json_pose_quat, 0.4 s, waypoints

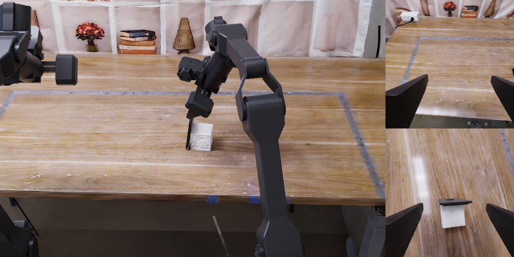R 487 -80 140, 24 42 -87, 96 -22 16, 86. L 351 253 292, 78 1 -62, 1 -100 0, 86. Camera -656 -101 855, 82 2 -57, 2 -100 0
{"right": {"position": [0.487, -0.080, 0.140], "rotation": [0.088, -0.745, -0.619, -0.235], "gripper": 0.086}, "left": {"position": [0.351, 0.253, 0.292], "rotation": [0.002, -0.901, -0.007, -0.434], "gripper": 0.086}}

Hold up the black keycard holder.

{"right": {"position": [0.496, -0.067, 0.131], "rotation": [0.099, -0.715, -0.653, -0.229]}}
